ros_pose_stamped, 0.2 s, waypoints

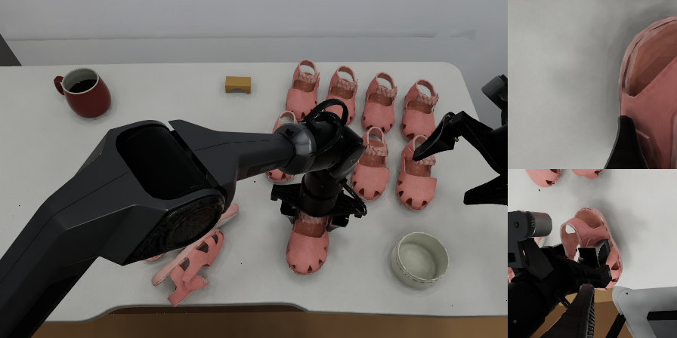R 269 -256 226, 10 46 -88, -45 -77 -46, 96. L 272 -84 73, -3 -2 -100, -26 -97 2, 56. Camera -8 24 712, 52 -1 -86, -3 -100 0
right_pose: {position: {x: 0.2694, y: -0.2564, z: 0.2259}, orientation: {x: -0.939, y: 0.239, z: 0.008, w: 0.245}}
right_gripper: {position: 0.0960}
left_pose: {position: {x: 0.2722, y: -0.0843, z: 0.0730}, orientation: {x: 0.991, y: -0.132, z: -0.014, w: 0.010}}
left_gripper: {position: 0.0561}

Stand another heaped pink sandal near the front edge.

right_pose: {position: {x: 0.2696, y: -0.2560, z: 0.2252}, orientation: {x: -0.941, y: 0.237, z: 0.008, w: 0.243}}
right_gripper: {position: 0.0969}
left_pose: {position: {x: 0.2640, y: -0.0901, z: 0.0530}, orientation: {x: 0.992, y: -0.124, z: -0.016, w: 0.011}}
left_gripper: {position: 0.0157}
